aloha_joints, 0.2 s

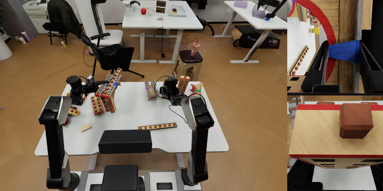R joints 13 121 -74 -12 -13 8, 526 -253 123, 85 -4 -52, -5 -100 0, 63. L joints -2 132 -79 -55 -72 -92, 486 143 211, 31 -95 0, 1 1 100, 38. Camera -86 -54 804, 62 -4 -78, -4 -100 1
[-0.031, 2.303, -1.373, -0.968, -1.252, -1.614, 0.41, 0.222, 2.103, -1.292, -0.207, -0.233, 0.137, 0.67]

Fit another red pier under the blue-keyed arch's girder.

[-0.031, 2.303, -1.373, -0.968, -1.252, -1.614, 0.00, 0.276, 1.990, -1.156, -0.213, -0.306, 0.189, 0.23]
